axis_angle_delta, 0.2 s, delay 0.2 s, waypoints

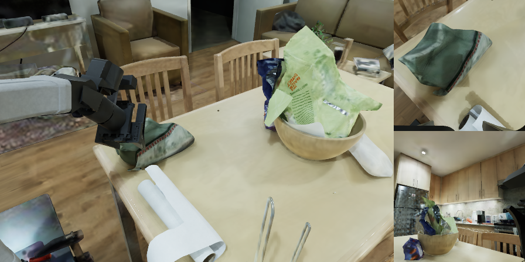R 335 187 147, 54 31 -78, 64 -76 14, 70. Camera 134 -363 603, 49 64 -59, 79 -61 0

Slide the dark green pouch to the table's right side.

position: 1.4 3.3 0.2; rotation: 0.90 0.03 -0.44 8.1; gripper: 6.8
